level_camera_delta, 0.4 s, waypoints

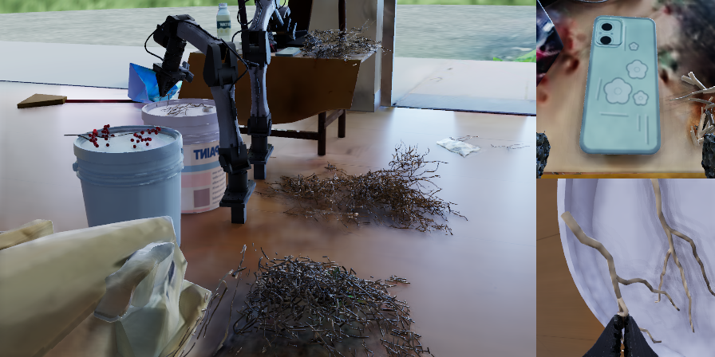R -363 440 2252, -33 94 6, 72 29 -63, 5. L 57 319 2781, 30 67 68, 93 -5 -36, 94. Camera 820, 0 32 95, 100 1 0

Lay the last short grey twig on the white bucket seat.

R495508504499500499513 L500500500500500500501
